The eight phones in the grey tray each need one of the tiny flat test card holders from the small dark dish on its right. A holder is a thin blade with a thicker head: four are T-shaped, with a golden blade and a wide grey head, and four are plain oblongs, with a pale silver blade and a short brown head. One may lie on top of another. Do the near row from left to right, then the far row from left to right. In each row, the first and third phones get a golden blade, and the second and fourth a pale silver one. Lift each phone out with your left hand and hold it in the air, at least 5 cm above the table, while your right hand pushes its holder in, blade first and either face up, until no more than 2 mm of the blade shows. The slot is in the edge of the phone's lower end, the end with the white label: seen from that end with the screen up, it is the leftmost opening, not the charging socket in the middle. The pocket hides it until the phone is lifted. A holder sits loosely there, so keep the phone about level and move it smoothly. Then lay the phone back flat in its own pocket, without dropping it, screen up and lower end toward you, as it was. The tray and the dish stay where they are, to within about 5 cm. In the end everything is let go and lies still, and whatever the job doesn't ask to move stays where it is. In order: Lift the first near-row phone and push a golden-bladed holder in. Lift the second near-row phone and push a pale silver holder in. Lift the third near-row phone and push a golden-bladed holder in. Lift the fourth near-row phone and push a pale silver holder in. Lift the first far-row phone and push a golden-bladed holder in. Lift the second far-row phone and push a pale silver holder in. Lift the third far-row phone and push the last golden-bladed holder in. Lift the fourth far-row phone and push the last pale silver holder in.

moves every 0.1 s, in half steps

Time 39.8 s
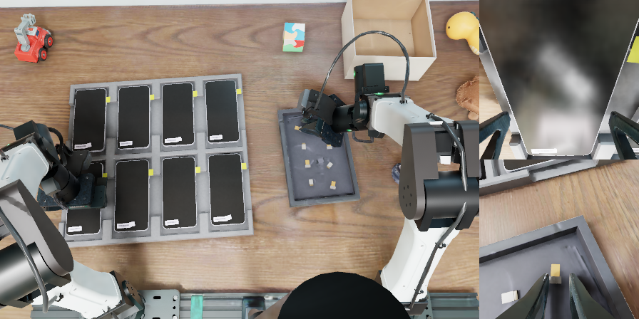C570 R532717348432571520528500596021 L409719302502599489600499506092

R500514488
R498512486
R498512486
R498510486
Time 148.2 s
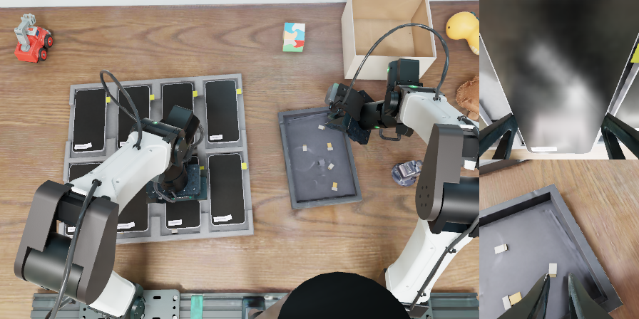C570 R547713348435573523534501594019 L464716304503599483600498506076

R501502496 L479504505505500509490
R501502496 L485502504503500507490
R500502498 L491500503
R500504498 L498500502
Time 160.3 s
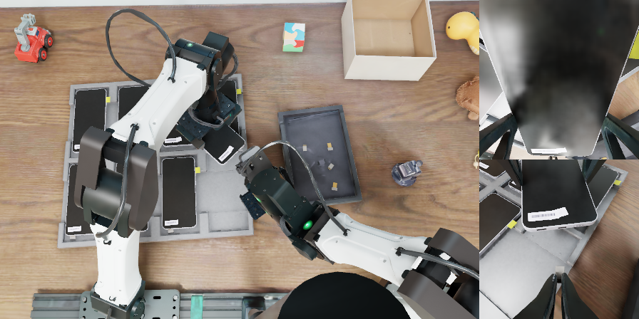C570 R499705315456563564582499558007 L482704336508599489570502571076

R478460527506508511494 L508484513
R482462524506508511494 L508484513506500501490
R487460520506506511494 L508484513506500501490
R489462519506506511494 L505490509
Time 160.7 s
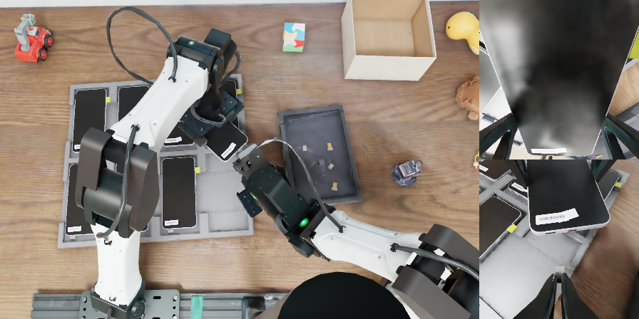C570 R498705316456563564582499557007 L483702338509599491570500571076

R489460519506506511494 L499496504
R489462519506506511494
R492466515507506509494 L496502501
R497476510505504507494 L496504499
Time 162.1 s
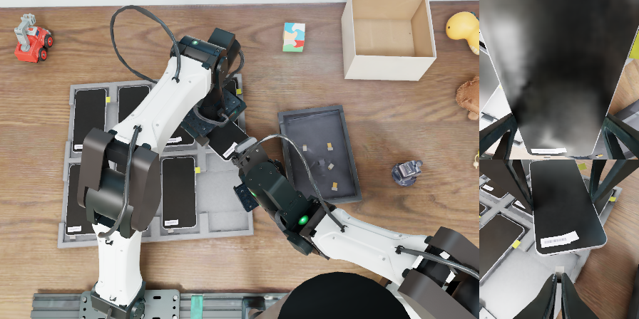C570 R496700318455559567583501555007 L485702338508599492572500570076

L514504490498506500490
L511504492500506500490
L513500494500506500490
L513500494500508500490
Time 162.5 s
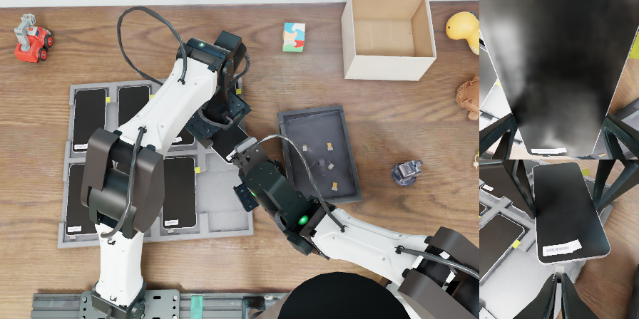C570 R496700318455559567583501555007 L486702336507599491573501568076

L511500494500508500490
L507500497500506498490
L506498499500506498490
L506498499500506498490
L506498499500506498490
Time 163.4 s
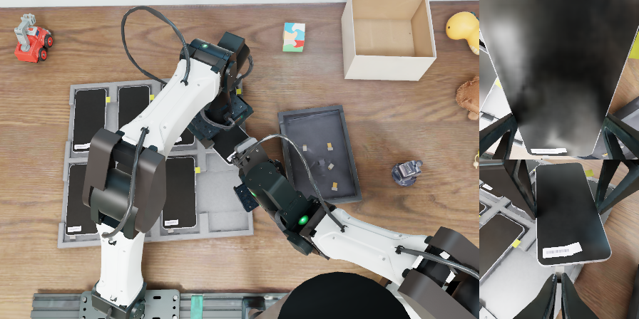C570 R496700318455560566583501555007 L487702336506599491575501566076

L504500499
L504500499
L504500499
hold
L502498498
L502496498
L504494499502502498490
L504494499
L504494499
L504494499
L504492499
L504494499
L504492499
L504494499
L504494499
L504494499
L502494498
L502494498
L502494498
L502494498
L502494498
L502494498
L502494498
L502492498
L502492498503502496490
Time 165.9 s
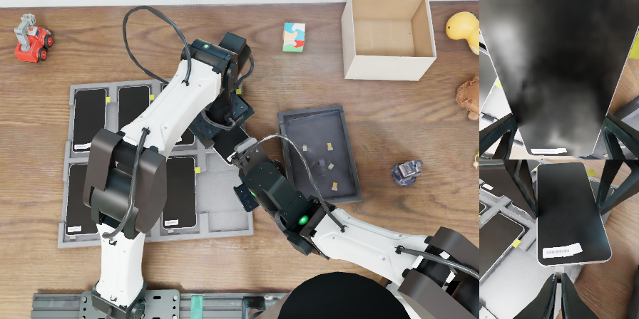C570 R496700318455560566583501556007 L487702336506599491576501565076

L504490499
L503490494
L501496494
L501498494
L501498494
L501498494
L501498494
L501498494
L501498494
L501498494
L501498494
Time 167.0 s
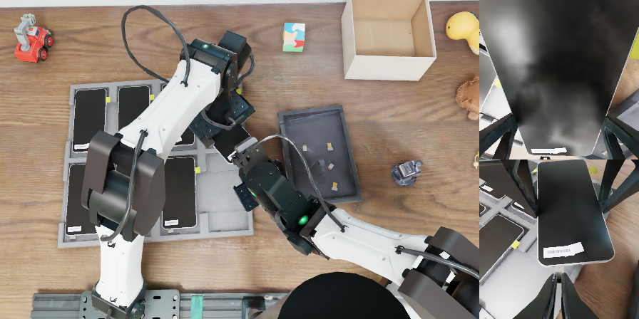C570 R496700318455559567583501555007 L488701337507600493577499564076

L501498496
L501498496
L503498496
L503498496
L503498496
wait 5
L498502498498492500490
L496504499496484501490
L494506501496474501490
L491508503496468501490
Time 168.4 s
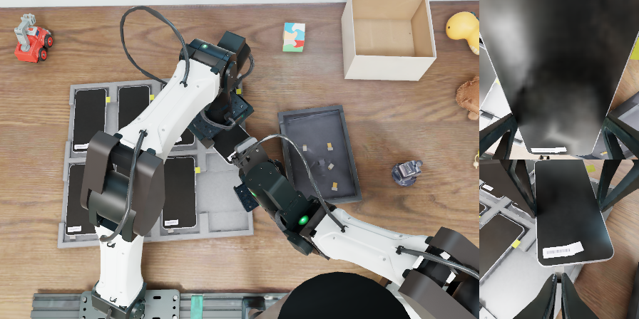C570 R496700318455559567583501555007 L487701336506600493574501568076

L491508505496466501490
L493506507496464501490
L499506508498472500490
L503506507500482500490
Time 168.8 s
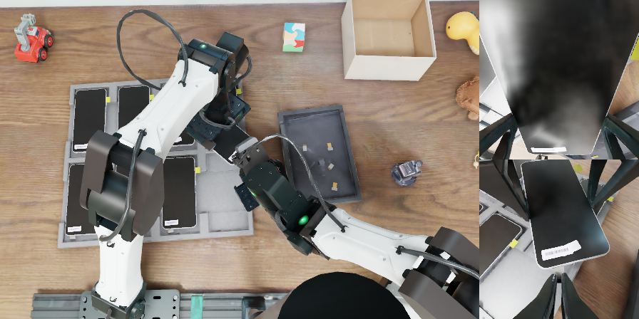C570 R497700319456559567584500554007 L486701335506599491566503575076

R496500497 L507506507500496498490
R496500497 L511506506502506498490
R496500497 L511506506502506498490
L509506505502506498490
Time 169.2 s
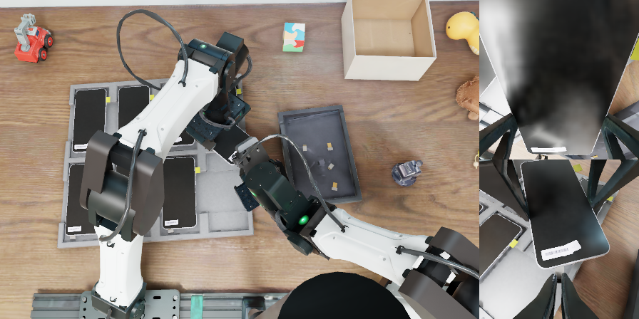C570 R497700319456560567584500555007 L486701335506599491566503575076

L509506505
L509506505
L509506505
L509506505
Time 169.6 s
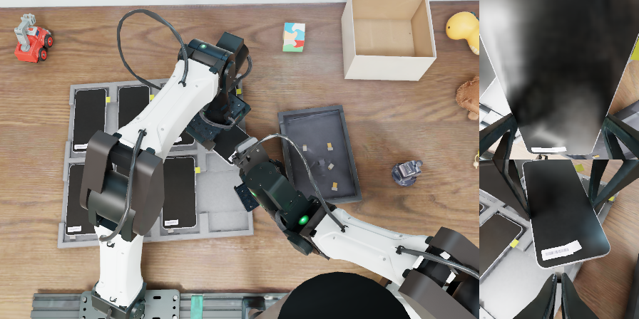C570 R496700318456560567584501555007 L486701335506599491567503574076

L509506505
L509506505
L509506505
L508506503
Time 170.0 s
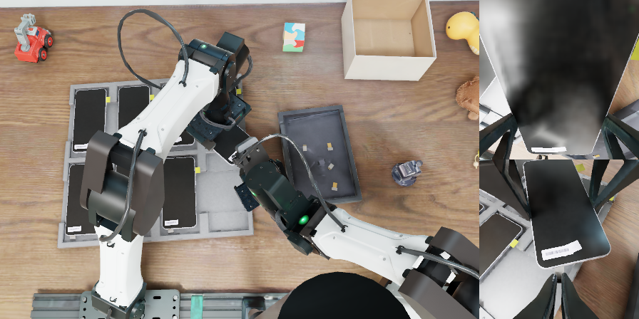C570 R497700318456560567584501555007 L486701336506599492568502574076

L506504503
L504504501
L504504501
L506504503
L504504501
L504504501
L504504501
L504504501
L504504501
L504504501
L502506502498492500490
L499506504498484500490
L497506506496474501490
L493506505496468501490
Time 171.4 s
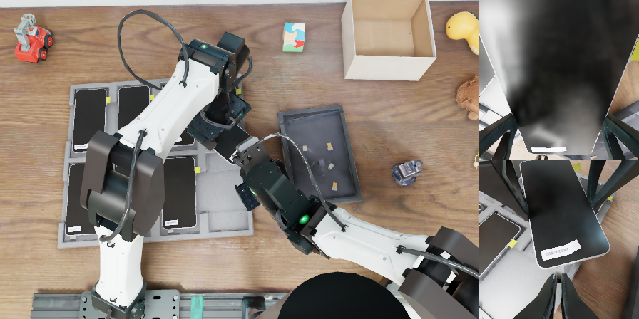C570 R497700319456560567584500554007 L486701336506600492565503576076

L493506507496464501490
R495500495 L493508509496464501490
R493500493 L497508508496470501490
R489500492 L499508506498478500490
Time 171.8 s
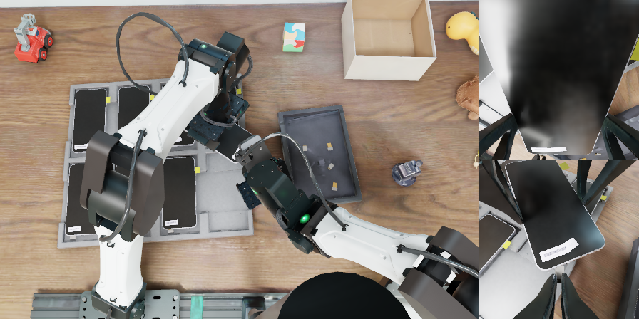C570 R498700320458560569585499552007 L486701336505600492556504583076

R487500490500494502494 L503508505498492500490
R485500490499494504494 L506508501498502498490
R485500490497494504494 L504508501
R487500490498494502494 L504508501
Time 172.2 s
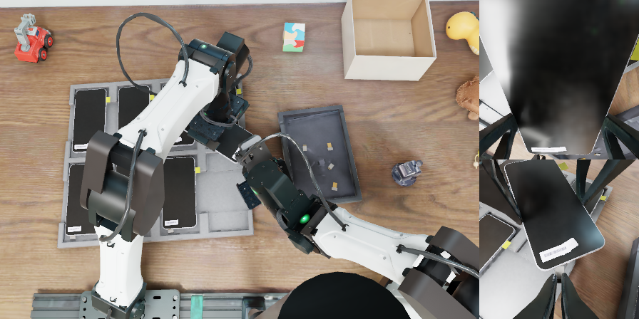C570 R498700320458559569585499552007 L486701336505600492556504583076

R487500490498494502494 L504508501
R489500492 L504508501
R489500492 L504508501
R489500492 L504508501
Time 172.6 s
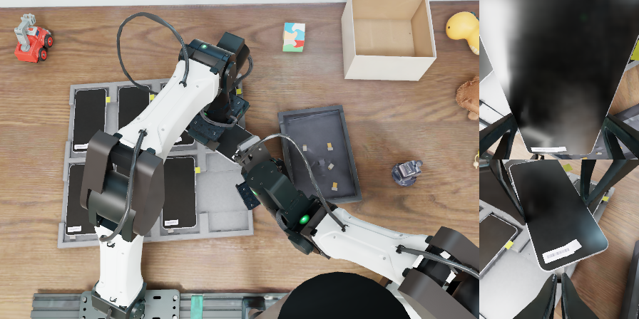C570 R498700319457559568585500553007 L487701336506599492557504582076

R493500495 L502508502
R493500495 L502508502
R493500495 L502508502
R493500495 L502506502
R493500495 L502506502
R495500495 L502506502
R495500495 L502506502
R495500495 L502506502
R493500495 L502506502
R495500495 L502506502
R498500498498482502494 L502506502
R502502502495468503494 L502504500
R502502502494458501494 L502504500498498500490
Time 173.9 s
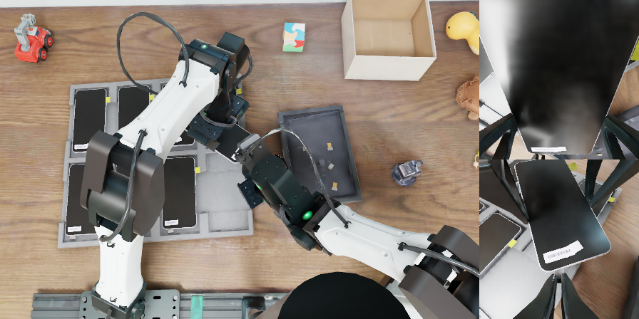C570 R497700320451560563580502560007 L486701336505600492557504582076

R502500500496456497494 L502502498
R502498502496456489494
R501494508492458485494 L502500498498500498490
R498494512494462487494
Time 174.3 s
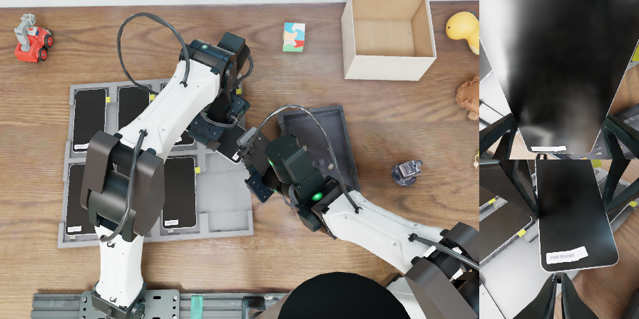C570 R498700320442565549566503575007 L487701335506599491557503582076

R496494514498468490494
R496496516501478494494 L495500503
R496496516503488496494 L495500503
R498496516504494499494 L498500502
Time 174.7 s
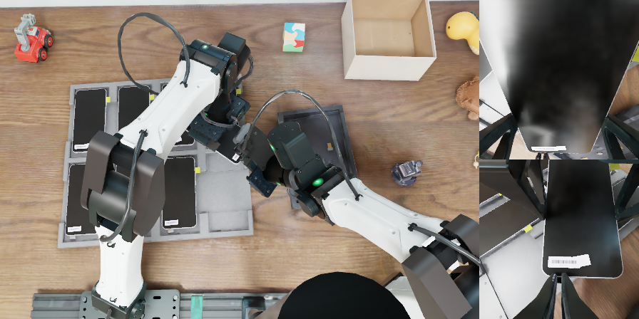C570 R497700321438567541558503582007 L487701335505600492558504582076

R500494514 L500500502
R502494514
R502494514
R502494514
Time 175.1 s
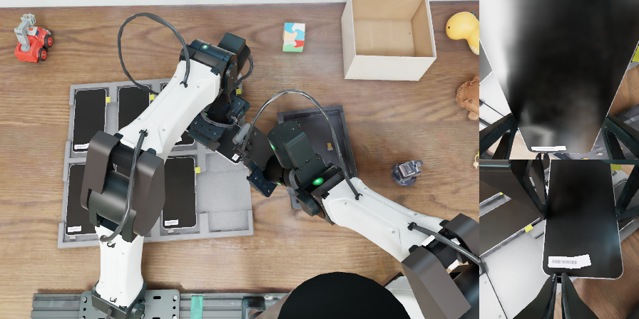C570 R497700321438567540557503582007 L487701335505600492558504582076

R502494514
R500494514
R502494514
R502494514
R502494514
R502494514
R502494514
R502494514
R501498506502502498520
R502502498502504498520
R507502497502504498514
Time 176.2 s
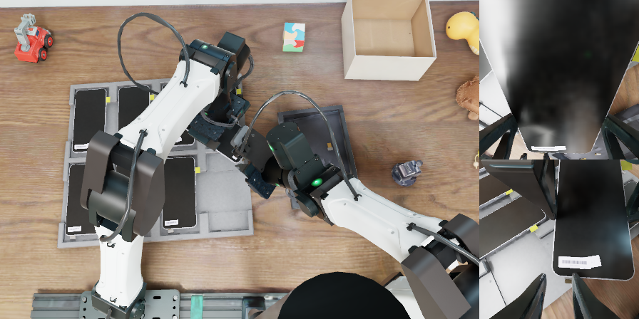C570 R496700319437567538555504584025 L487701336505600493557503582076

R518504503504508499500
R527504496504508499500
R536504491504508499500
R536504491503508496500
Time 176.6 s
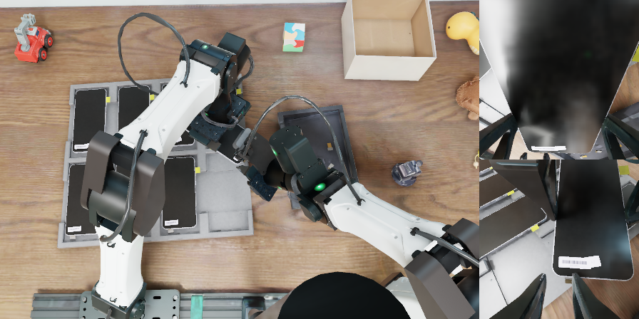C570 R497699318436565540555503584026 L488701335507599491557503582076

R531514497501508496500 L495500503
R526520500499508494500 L491502507
R526526500497508493500 L489502506
R528532500497508493500 L491502507
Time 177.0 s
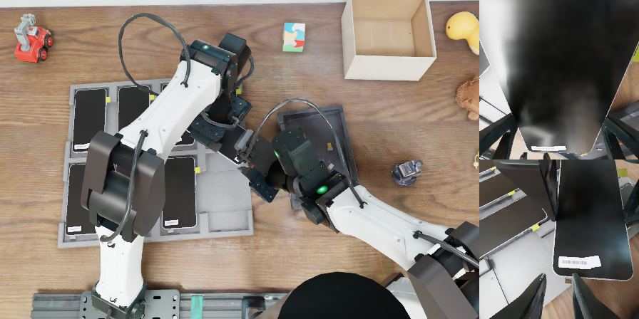C570 R497699318435565540555503584026 L488701335508599490558503582076

R528538500497508491500 L491502507
R528544500495508491500 L491502507
R529542498494508489500 L491502505
R531542499494508489500 L493500505
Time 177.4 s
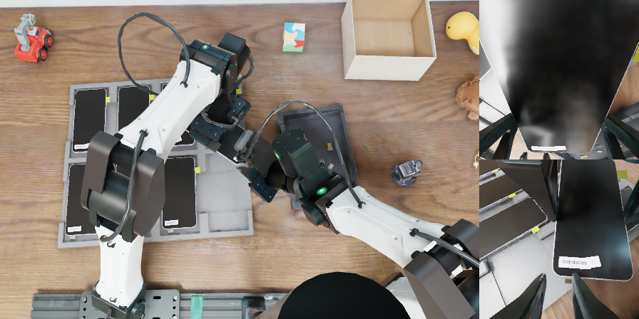C570 R497699318434563541554502584026 L487701335507599491557504582076

R533540497492508487500 L495500503
R533540497492508487500 L495500503
R533540497492508487500 L497500504
R533540497492510487500 L497500504
R531538497494508489500
R531538499494510489500
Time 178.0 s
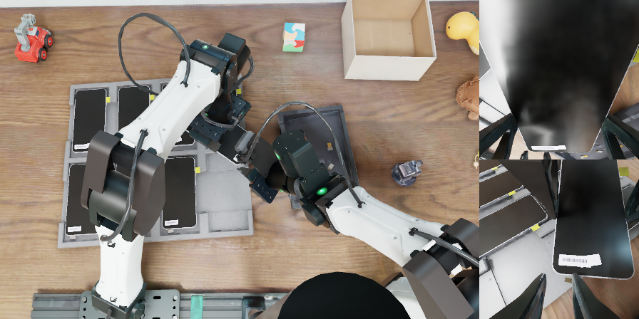C570 R497701318434564541554502584026 L488702335507599490557504582076

R526532500494508489500 L495498503
R520522501495508491500 L495498503
R509498509504506499500 L491498505503500505490
R496466528514506504500 L487498508505500509490
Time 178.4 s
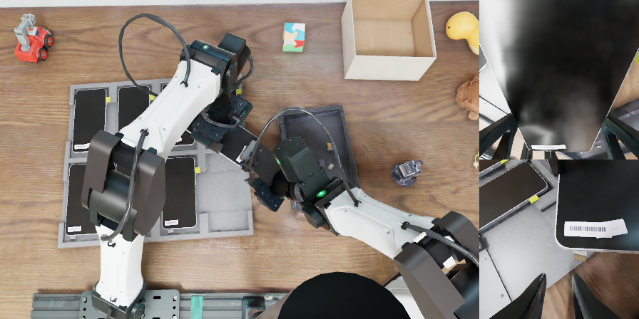C570 R501709314439571536555505583026 L489701334510599489557503582076

R494466525514504504500 L485498508505500509490
R495470521512504504500 L487498506505500507490
R493470519509502505500 L487500504503500507490
R494472515507502505500 L490500502503500507490
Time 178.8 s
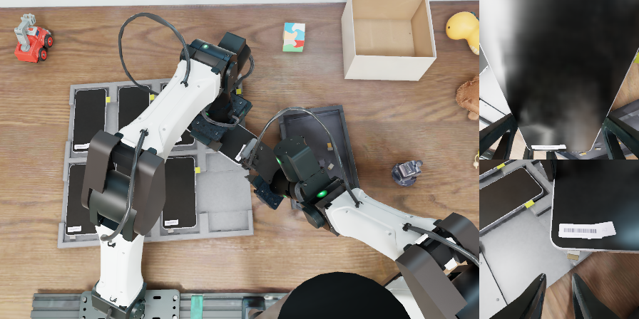C570 R501707316440570539556503583026 L488701335508599491557503582076

R494478513505502505500 L492500501
R494484511 L494500499
R497490508
R499496504
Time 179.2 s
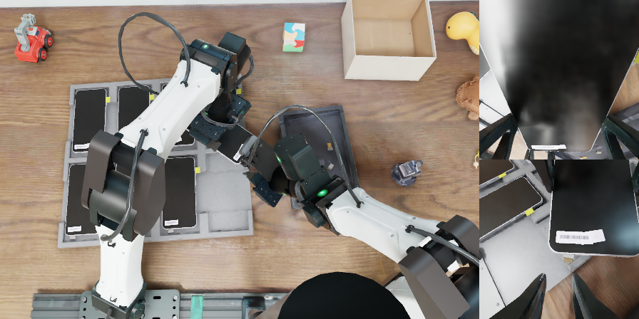C570 R500705317439568540556502582026 L487701336506599492558503582076

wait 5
L501500496
L501500496
L501502496
L501502496
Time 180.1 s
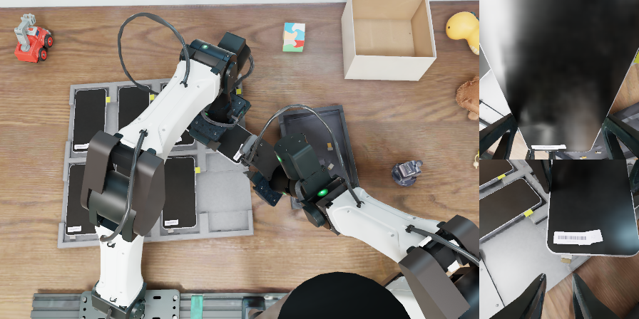C570 R500705317439568541557502582026 L487701335506599492557503582076

hold
hold
hold
R490498500500510498500 L498500502498506498490
R480496501500520498500 L493500505497510495490
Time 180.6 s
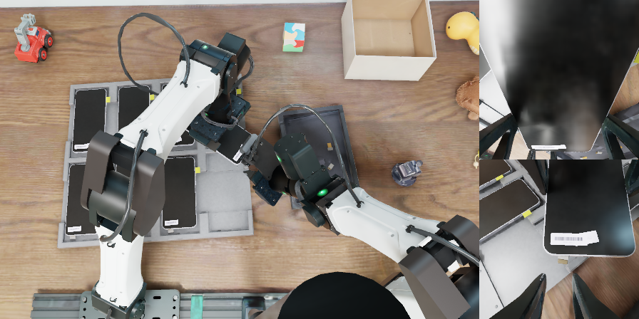C570 R500705318439568541558502581026 L487701335506599492557504582076

R471494502501528496500 L489502508495514493490
R469498501499530496500 L488502510495518491490
R485504504499526496500 L490502511495514493490
R498514502497518495500 L493502509493516493490
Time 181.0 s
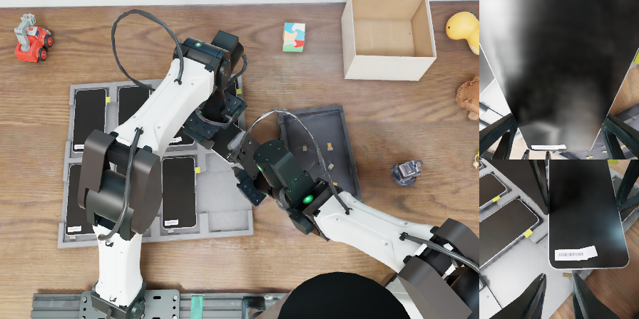C570 R495701319444566551568501573026 L485701336507599490563503578076

R507524497495510493500 L494504511493518491490
R503524492495504493500 L493506517493518491490
R502524490495500493500 L493508519493518491490
R500524490495500495500 L498512514493514493490
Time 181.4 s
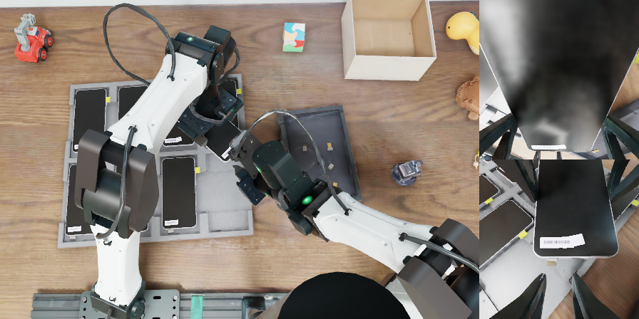C570 R495701319447566553571500571026 L483699337509599489568502573076

R500524490495500495500 L502518510493510495490
R497518495495500495500 L505520507492506497490
R496512501 L505520509492504497490
R493504505 L505520509492502497490
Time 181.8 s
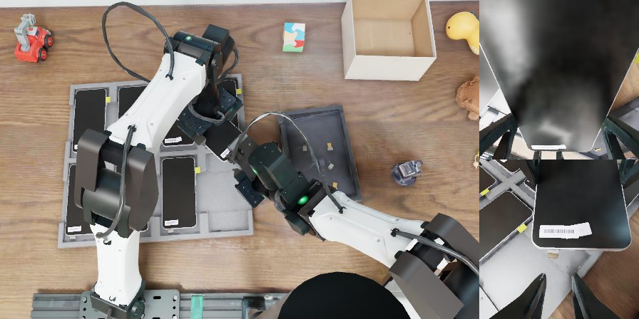C570 R495704318448569551571501571026 L483699337510599489570501572076

R493498507 L505520509492502497490
R493496507 L503518505494502497490
R493498505 L502510502
R495498503
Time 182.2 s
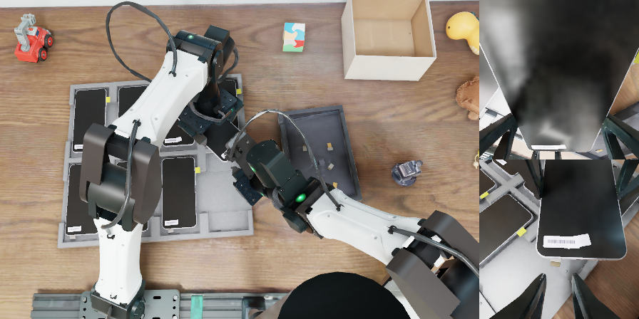C570 R494704320448569551571501571026 L483702338511598486571503571076

R498500502
R498500502
hold
hold
hold
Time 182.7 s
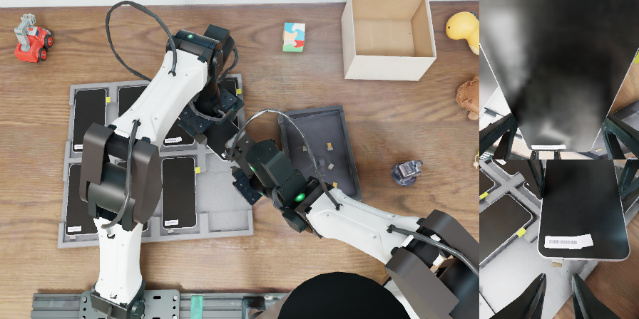C570 R494704320448569551571501571026 L483702338511598486571502571076

hold
hold
hold
R496500499500500500474
R494500499500500500474
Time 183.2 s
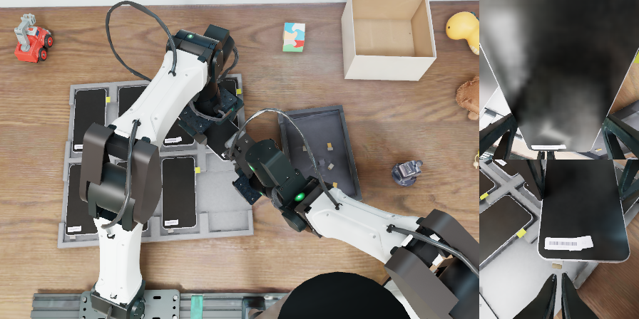C570 R494704320448569551571501571007 L483702338511598486571502571076

R492500499500500500494
R492498501
R493498505
R497498508
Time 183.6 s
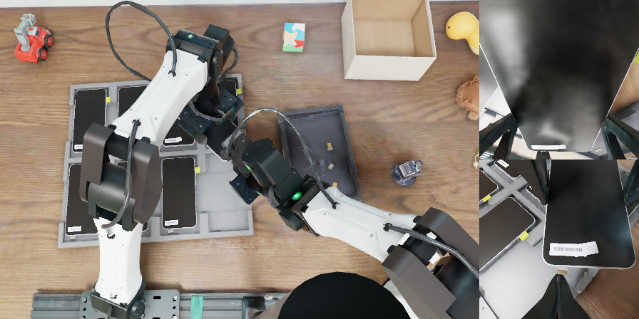C570 R492703320448569551570501571000 L483702338511598486571502571076

R499500506
R499500506
R499500506
R497500508
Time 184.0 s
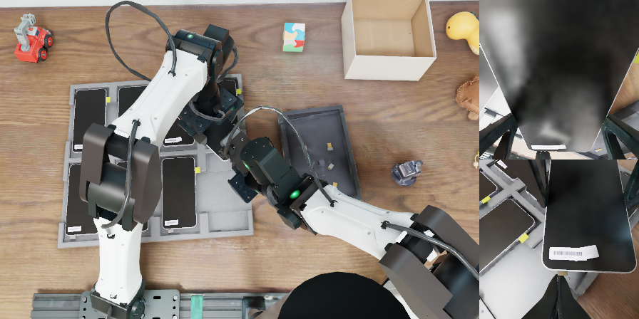C570 R491704321448569551570501571000 L483702338511598486571502571076

R499500506
R499498506
R501498504
R501498504
R501498504
R501498504
R501498504
hold
R516492490502504500520
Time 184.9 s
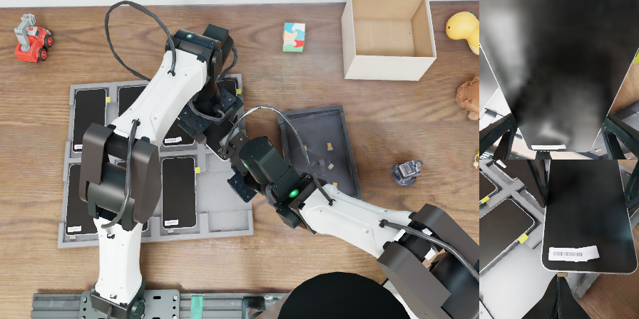C570 R491704321448569551570501571004 L483702338511598486571502571076

R531488480502506500520
R559482471500516500513
R583484458498524500500
R583490460498526500500
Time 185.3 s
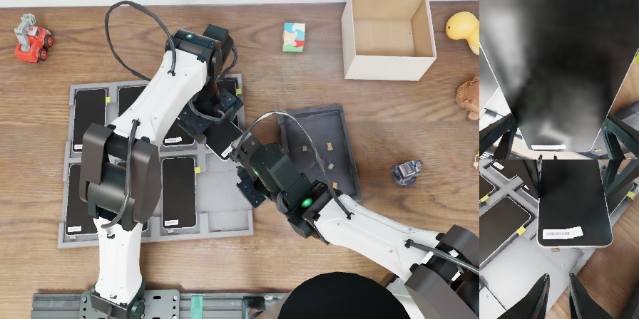C570 R498700317451568554575501566020 L483702338511598486571502571076

R589504485498530498500 L502502486498508500490
R596518507496532497500 L504506472498518500490
R604528518494534497500 L504508458498526500490
R602530520494534497500 L508506445498534500490
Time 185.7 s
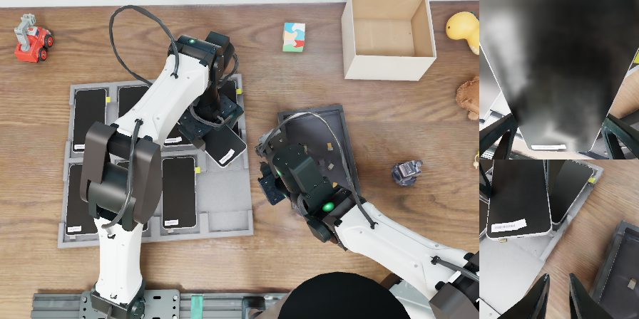C570 R511700321461568562585501553020 L483705334509598481575506566076

R596528519496532497500 L513492443500538498490
R594526518496532497500 L514480446505540495490
R594526520496532497500 L514476449507542493490
R594524522496530497500 L512480447507542495490
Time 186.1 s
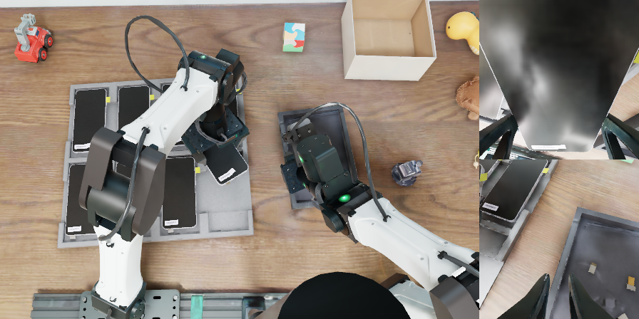C570 R524702327473569567593501536020 L485707325506597477585507552076

R592528520496530497500 L510484445505542495490
R591542516494530497500 L509488443505544497490
R590554510492530497500 L507490442505544497490
R581558500490526497500 L506488448505540497490
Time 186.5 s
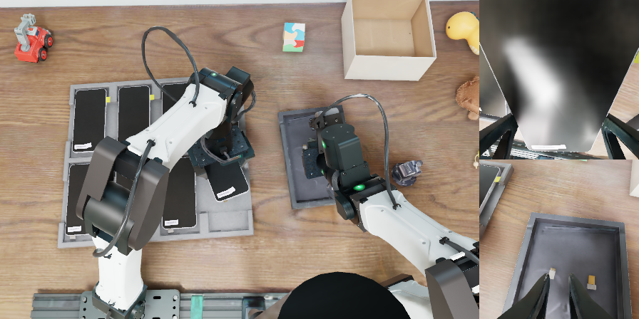C570 R537704334485568571598501520020 L487708316503597474594506534076

R566556492490522497500 L506496448505544497490
R551554485492516499500 L506502450507544497490
R539550482490514498500 L503504456507540497490
R532546477490508497500 L499506467507530497490
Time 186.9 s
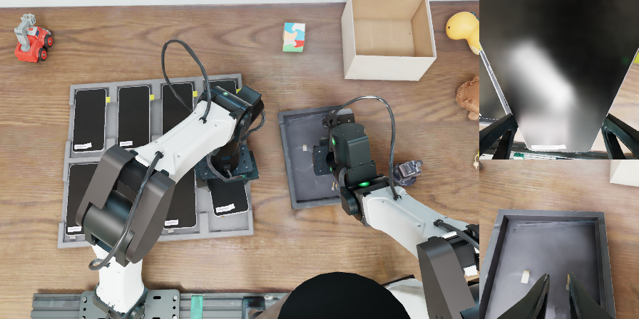C570 R544709336490569572599501512020 L489711309500596474599504516076

R526538478492506497500 L497508479510522498490
R524534477494504497500 L496508485510516500490
R522534475492502497500 L494504485510512500490
R520532475492502497500 L496498487508510499490
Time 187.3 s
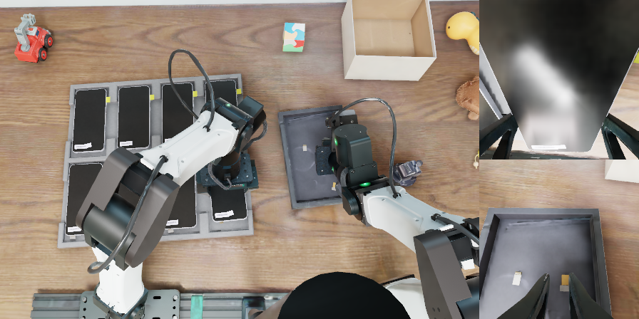C570 R546710337492569572600501510020 L488715307499597475599504510076

R516528476492500497500 L495498491510508500490
R512526475492500497500 L497498495510508500490
R510526475492498497500 L495500495510506500490
R510526475492498497500 L495498495510506502490
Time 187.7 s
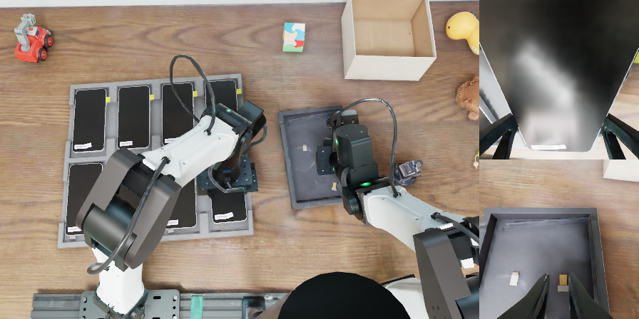C570 R546711337492569572600501509020 L489718307499597477600503509076

R510526475492498499500 L495494493508506501490
R507520479494498499500 L497488495508506501490
R502510488 L497486495508504499490
R499504494 L497486495506504499490
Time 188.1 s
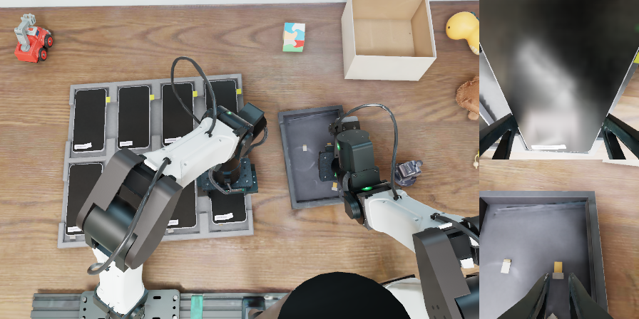C570 R548714334494571570600500509020 L488719307498598478600504509076

L497486495506504499490
L496484497506504499490
L498486498506504499490
L498492500
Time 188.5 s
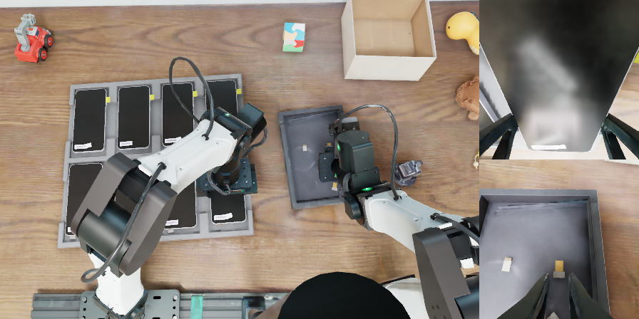C570 R548714333493572569600500510020 L488717307499598481600503508076

hold
hold
hold
hold
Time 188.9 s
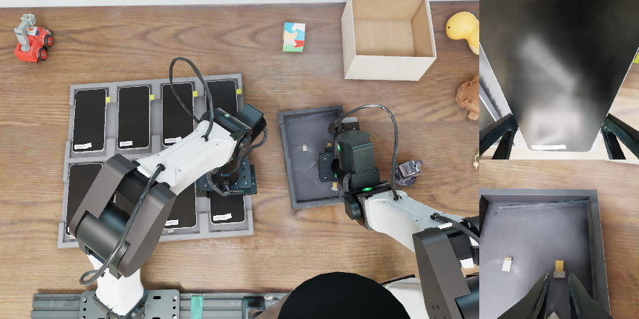C570 R548714333493572569599500510020 L488717306498598481600503507076

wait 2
L500506500
L500510500
L500514498
L500516498
L498516498
